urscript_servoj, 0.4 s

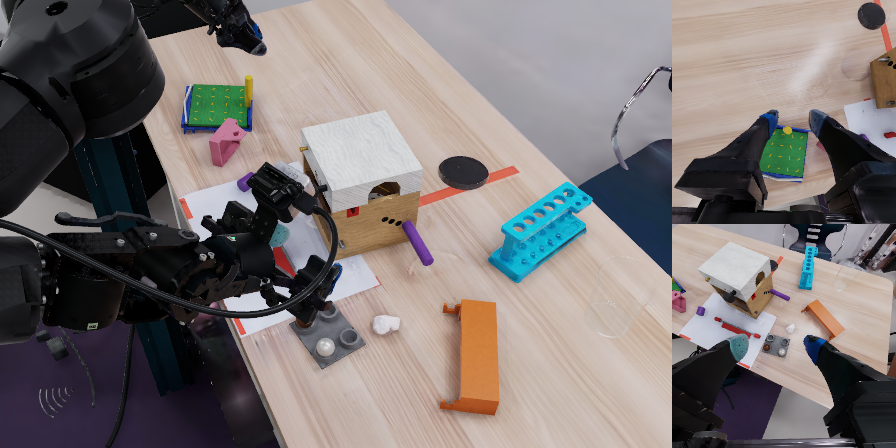R joints -77 37 30 131 32 15 -5, 160 -199 217, 74 33 -59, 41 -91 -1, 69. L joints 10 -69 16 81 -65 -14 19, 299 332 136, 63 -18 -75, -22 -97 5, 38. Camera -18 -644 771, 29 62 -73, 91 -43 0
servoj([-1.3418, 0.6444, 0.5206, 2.2913, 0.5640, 0.2616, -0.0931]) # right
rq_move(69) # right
servoj([0.1807, -1.1977, 0.2868, 1.4062, -1.1429, -0.2475, 0.3240]) # left
rq_move(153) # left

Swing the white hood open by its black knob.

rq_move(66) # right
servoj([0.0782, -1.1592, 0.2840, 1.6883, -1.1855, 0.0608, 0.5048]) # left
rq_move(142) # left
